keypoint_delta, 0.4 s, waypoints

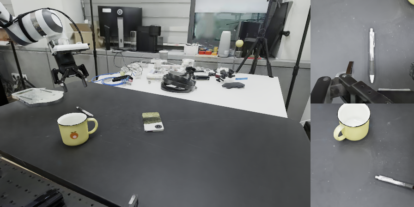R -346 292 799, 36 88 -31, -65 -1 -76, 87. Camera 398, 1 41 91, 100 -2 0

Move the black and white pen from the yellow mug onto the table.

R502500501503499507498501499
